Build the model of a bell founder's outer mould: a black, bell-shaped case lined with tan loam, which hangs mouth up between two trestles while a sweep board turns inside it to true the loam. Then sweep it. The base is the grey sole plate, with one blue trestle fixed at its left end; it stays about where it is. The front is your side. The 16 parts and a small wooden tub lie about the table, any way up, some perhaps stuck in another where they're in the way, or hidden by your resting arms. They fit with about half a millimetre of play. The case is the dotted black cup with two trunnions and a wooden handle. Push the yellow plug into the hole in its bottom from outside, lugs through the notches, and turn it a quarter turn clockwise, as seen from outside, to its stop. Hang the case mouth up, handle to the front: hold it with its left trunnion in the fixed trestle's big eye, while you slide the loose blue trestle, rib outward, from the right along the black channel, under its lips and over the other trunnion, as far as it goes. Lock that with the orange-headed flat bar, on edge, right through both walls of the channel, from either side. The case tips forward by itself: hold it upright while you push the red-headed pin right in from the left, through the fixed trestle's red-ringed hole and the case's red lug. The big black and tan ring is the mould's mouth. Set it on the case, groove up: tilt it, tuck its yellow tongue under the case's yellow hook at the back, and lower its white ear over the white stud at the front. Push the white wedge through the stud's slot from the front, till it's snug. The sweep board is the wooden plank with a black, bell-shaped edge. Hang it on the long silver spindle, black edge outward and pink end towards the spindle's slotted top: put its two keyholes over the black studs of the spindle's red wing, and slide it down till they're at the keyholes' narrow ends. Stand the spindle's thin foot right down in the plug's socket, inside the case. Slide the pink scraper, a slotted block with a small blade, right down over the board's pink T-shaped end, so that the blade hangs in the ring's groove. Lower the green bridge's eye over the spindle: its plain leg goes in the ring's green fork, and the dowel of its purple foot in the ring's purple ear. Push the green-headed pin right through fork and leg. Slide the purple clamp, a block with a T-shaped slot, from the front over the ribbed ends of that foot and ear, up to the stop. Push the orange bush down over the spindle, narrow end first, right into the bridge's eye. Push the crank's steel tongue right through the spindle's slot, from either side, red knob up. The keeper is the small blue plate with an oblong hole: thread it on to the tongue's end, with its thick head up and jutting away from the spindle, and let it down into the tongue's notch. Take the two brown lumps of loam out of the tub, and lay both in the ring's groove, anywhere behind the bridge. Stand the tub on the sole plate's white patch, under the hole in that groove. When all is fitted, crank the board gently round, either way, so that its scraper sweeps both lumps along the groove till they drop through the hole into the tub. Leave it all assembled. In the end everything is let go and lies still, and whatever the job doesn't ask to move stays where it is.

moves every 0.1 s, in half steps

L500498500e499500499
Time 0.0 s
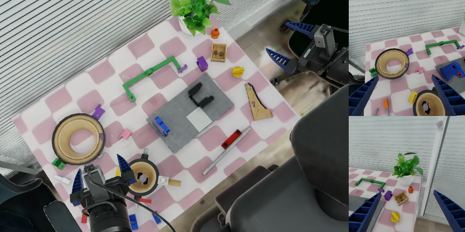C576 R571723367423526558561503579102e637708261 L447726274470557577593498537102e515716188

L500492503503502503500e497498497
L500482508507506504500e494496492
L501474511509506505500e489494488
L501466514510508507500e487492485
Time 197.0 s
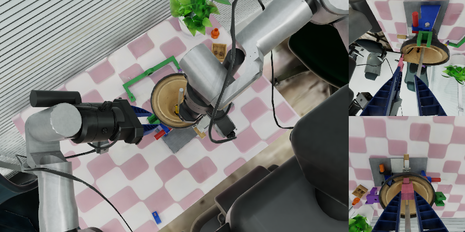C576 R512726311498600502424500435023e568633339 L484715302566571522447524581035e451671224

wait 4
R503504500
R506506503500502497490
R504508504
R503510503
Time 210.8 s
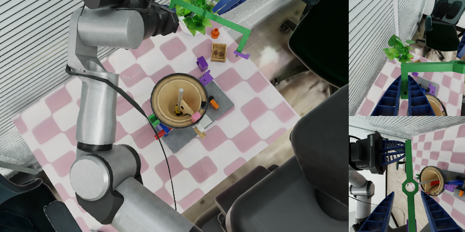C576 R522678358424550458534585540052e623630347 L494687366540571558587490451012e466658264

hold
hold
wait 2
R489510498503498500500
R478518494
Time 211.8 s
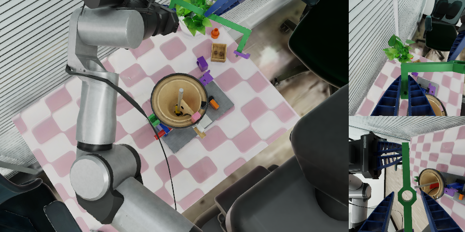C576 R517682357424551459534584542052e621631348 L494687366541571558587490451012e466658264

R488508489
R492506490
R495502493500498500460
R497500494500498500460
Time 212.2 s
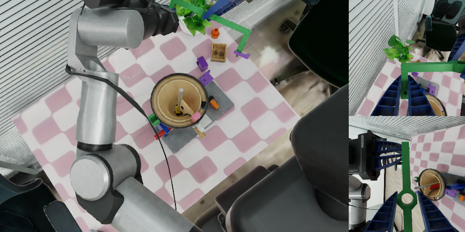C576 R516683356424551459534584542036e620632349 L494687366541571558587490451012e466658264

R498498496500500500462
R500500497500500500467
R500500497500498500467
R500500497500498500467
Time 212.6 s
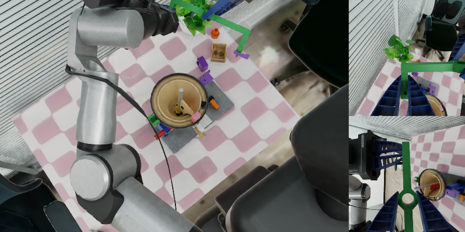C576 R516683356424551459534584542034e620632349 L494687366540571558587490451012e466658264

hold
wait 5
L501500499500502500514
L500500500500500500514
L500500500500500500511
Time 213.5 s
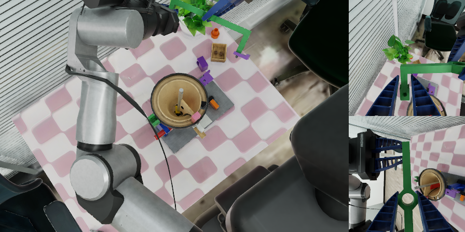C576 R516683356425551458533584542034e619632349 L494687366541571558587490451023e466658264

hold
hold
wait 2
L494494495
L489488488
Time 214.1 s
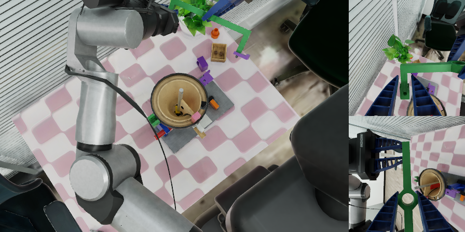C576 R516683356425551458533584542034e619632349 L494686365541571557586490451024e466657263

L480472477
L477462469
L483474480
L494490495
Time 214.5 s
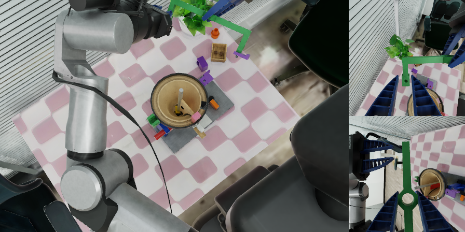C576 R516683356425551458533584542034e619632349 L491681361541571558586490451024e463655260

hold
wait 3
R497506492507494501490 L485502489
R494510486514486502490 L472502480
R486522471529472504490 L443500459
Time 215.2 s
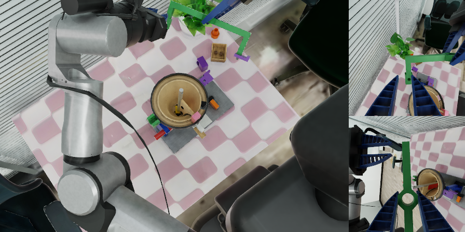C576 R515685354427554457529581551034e618632349 L487681358541571557586490450024e461655257

R478532459537462507490 L425500443
R475536450540458506490 L412502436
R475536450543456506490 L413502438
R473534449543454506490 L434500454
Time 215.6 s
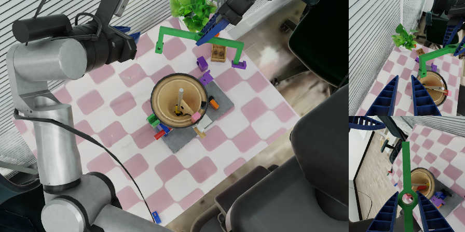C576 R511692345438564454506561579034e611631350 L471681346541571557586490450024e455656248

R473534449543454506490 L455500470
R473536449544454508490 L481502485e495510490
R475536447543456509490 L491502495e500510497
R476538446543456506490
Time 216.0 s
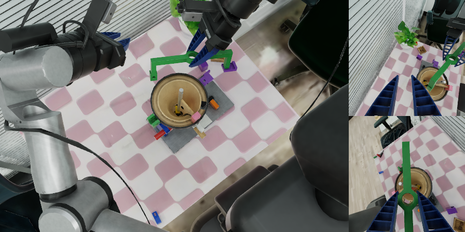C576 R506700335449575459475533591034e603629349 L467681343541571558586490451024e454657245

R478538447543454506490
R476536449543454506490
R476538452543454506490
R481540456537460507490e459498492
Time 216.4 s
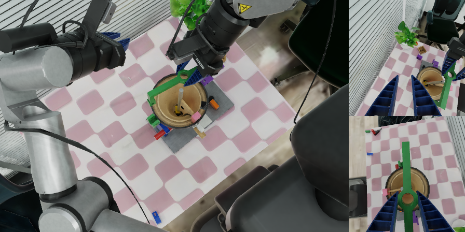C576 R502708327457585469446503584034e594626347 L466681343541571558586490451024e454657245

R484540461531468504490e464506495
R490532475514482502490
R495524485504492501490
R499514499
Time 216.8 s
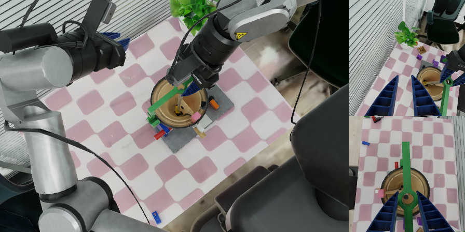C576 R500713323458587473437493577034e590627347 L466681343541571558587490451024e454657245

R500506497
hold
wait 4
R499506501
R500510503
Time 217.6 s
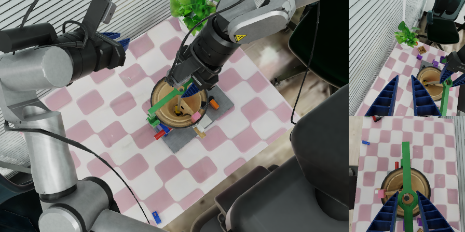C576 R500715322459587473436493577034e590627347 L466681343541571558587490451024e454657245

R503512503
R501508501
R501510501
R501512499
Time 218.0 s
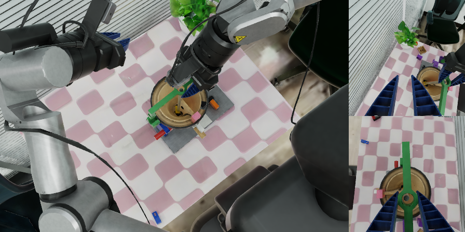C576 R500717323458587474437493577034e590628347 L466681343541571558587490451024e454657245

R501512499
R501508499
R500510500e500516506
R500512500e500518506
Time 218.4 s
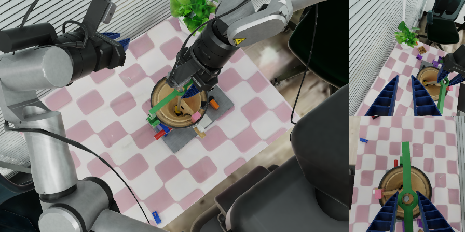C576 R500719323459587474436493577034e589630348 L466681343541571558586490451024e454657245

R500510497
R499508501
R497508503
R499510501
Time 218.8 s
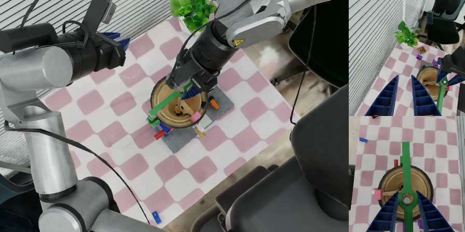C576 R500721323459587473436493577034e589632348 L466681343541571558586490451024e454657245

R499510501
R499508501
R500510503
R500512503
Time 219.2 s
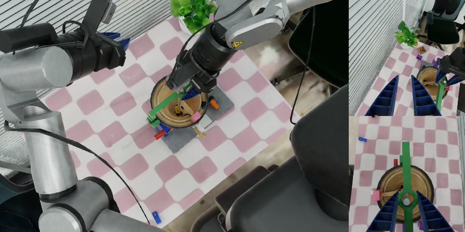C576 R500723323459587473436493577034e589633348 L466681343541571558586490451024e454657245

R500512503
R499508501
R499504501
Re500510503
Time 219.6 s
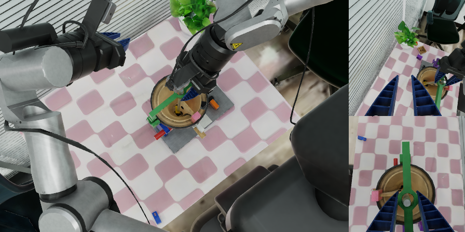C576 R500724323459587473436493577034e588634348 L466681343541571558586490451024e454657245

Re503510503
hold
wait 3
R500502503
R500506503
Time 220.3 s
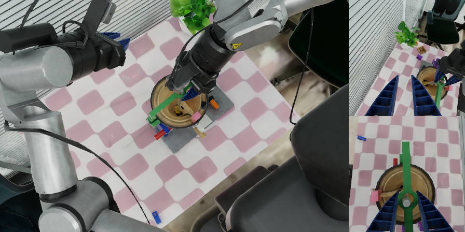C576 R500724323459587473436493577034e588635349 L466681343541571558586490451024e454657245

R501508501
R500508500
R500508497
R501510499
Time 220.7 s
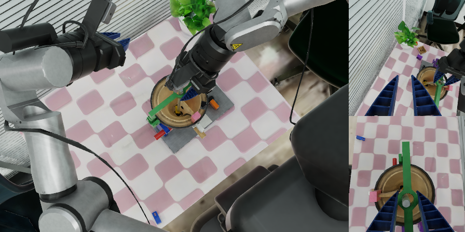C576 R499725323458587474437493577034e588635349 L466681343541571558586490451024e454657245

R501512499
R503514500
R504516498
R504518498
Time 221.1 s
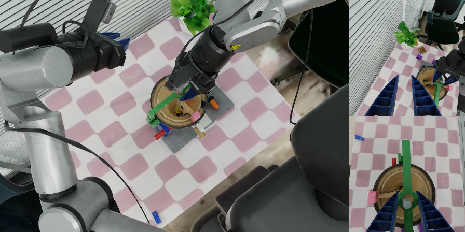C576 R499727324458587474437493577034e588636349 L466681343541571558586490451024e454657245

R506516497
R503514497
R506514497
R500500500500500500490
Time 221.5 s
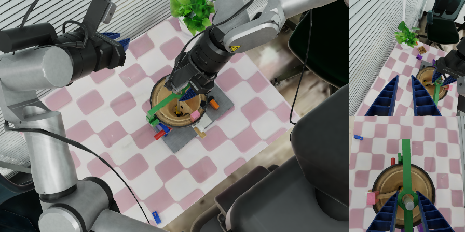C576 R499727324457587474437492577034e588636349 L466681343541571558586490451024e454657245

R500500500
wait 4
R501498499
R501496499
R500494500
R500494500
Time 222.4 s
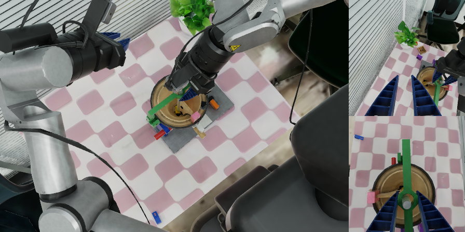C576 R499727324458587474437493577034e588636349 L466681343541571558586490451024e454657245

R499494501
R497494500
R497496500
R497496500
R497496500
R497496500
R497496500
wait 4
R506492497505500491490
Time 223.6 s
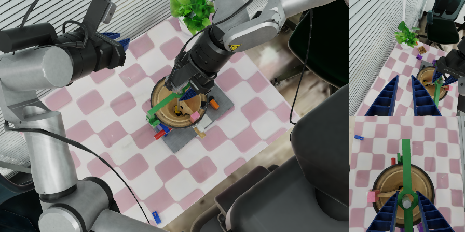C576 R499726324459587474437493577034e587636349 L466681343541571558586490451024e454657245

R510486495510500480490
R503490494508498485490
R499496499
R503502500
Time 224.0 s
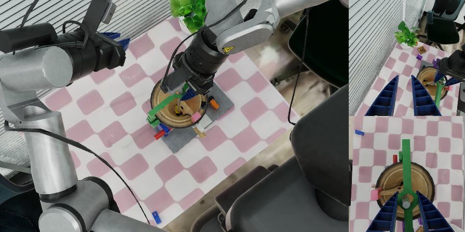C576 R500724323465591478436495577034e583632347 L466681343541571558586490451024e454657245

hold
R503504500
R503504500
R503504500
R503504500
R503504500
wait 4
R501504499
R503506500
R500508500
R500508500
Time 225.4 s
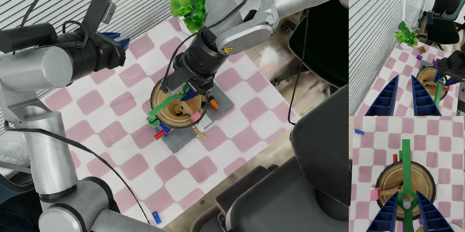C576 R500725323465591478436495577034e583633347 L466681343541571558586490451024e454657245

R501510499
R503512500
R503514500
R503514500
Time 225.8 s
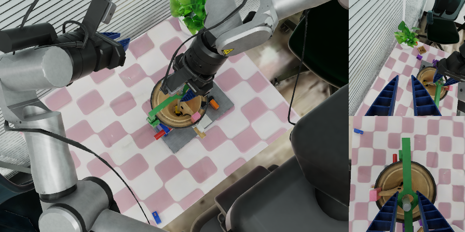C576 R500727323465591478436495577034e583634347 L466681343541571558586490451024e454657245

R503514500e503516506
R503516500e503518506
R503512497
R500500500500500500490
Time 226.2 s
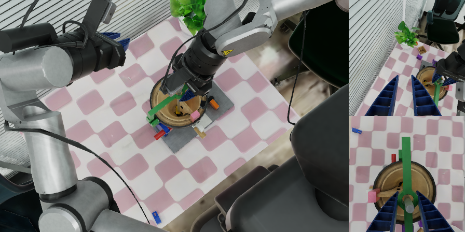C576 R499727324465591478436494577034e583635347 L466681343541571558586490451024e454657245

hold
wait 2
R500498500
R500496500
R500494500
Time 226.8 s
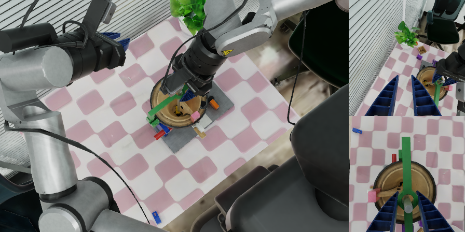C576 R499727324465591478436494577034e583635347 L466681343541571558586490451024e454657245

R499492501
R499494501
R499494501
R497494500
R497496500
R497496500
R497496500
R497496500
R497496500
R497496500
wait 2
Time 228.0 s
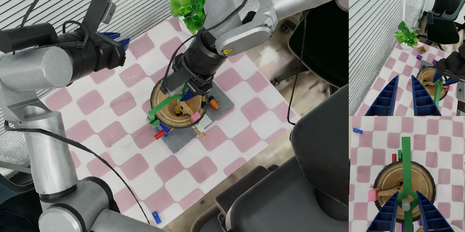C576 R499727324465591478436494577034e583635347 L466681343541571558586490451024e454657245

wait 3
L502510491495494493500
L505518483489490488500
L504536466478482477500
L508550453467474468500
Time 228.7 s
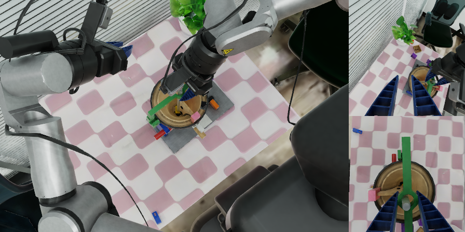C576 R499726324465591478436494577034e583635347 L468686338545572554589473462024e453659243

L506562446461470465500
L507562444460470464500
L508562443460468461500
L508562443461468462500
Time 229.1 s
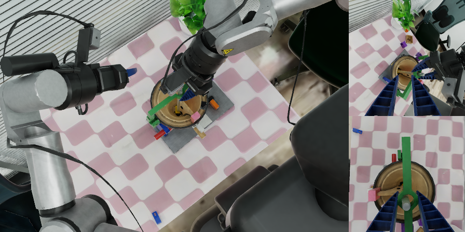C576 R499726324465591478436494577034e583635347 L470698327554572544581442495024e452665237

L508562443461470462500
L510562441460470461500
L508562443460468461500
L506564443461468462500
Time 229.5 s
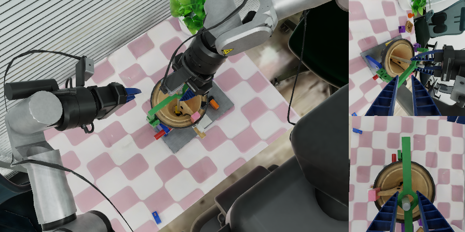C576 R499726324465591478436494577034e583635347 L473710315565567537559425531024e452671231

L506562443461468462500
L507562444460468461500
L507560447461468462500
L507560447463470464500
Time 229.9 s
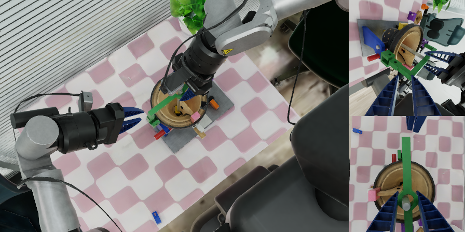C576 R499726324465591478436494577034e583635347 L475722304574557536527426562024e453677224

L504544460472478475500
L501532472481484483500
L501512487491492492500
L497506494
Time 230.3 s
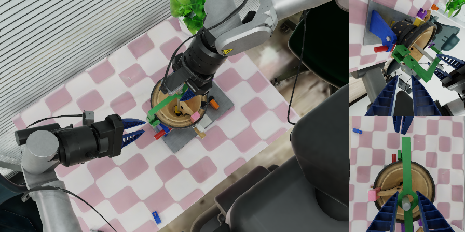C576 R499726324465591478436494577034e583635347 L476728299577553536513432572024e454680220

hold
hold
hold
R504492498501500490490
R510486498503500479490
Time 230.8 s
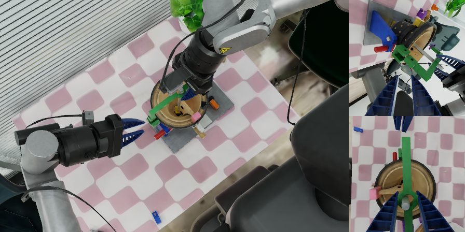C576 R500726324470593479437497577034e582634346 L475728299576553536513432572024e454680220

R503488497503500484490
R497496497
hold
R503504497
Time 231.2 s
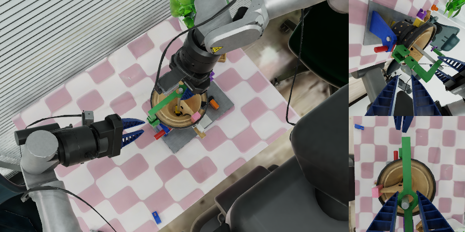C576 R500724324474594480437499577034e579633345 L475728300576553536513432572024e454680220

R504502498
R504502498
R504504498
R504504498
R504502498
R503502497
R504504498
R504504498
R504504498
R504504498
R504504498
R503502497
R503502497
hold
hold
hold
R503502497
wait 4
R499502501501498501490
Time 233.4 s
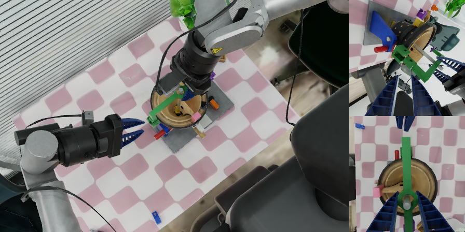C576 R500725323474594480436499577034e579633345 L475728300576553536513432572024e454680220

R500506500
R500508500
R500508500
R500508500
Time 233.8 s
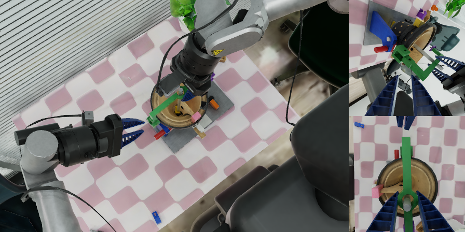C576 R501726323474594480436499577034e578634345 L475728300576553536513432572024e454680220

R500508500
R500510500
R499510499
R499512499
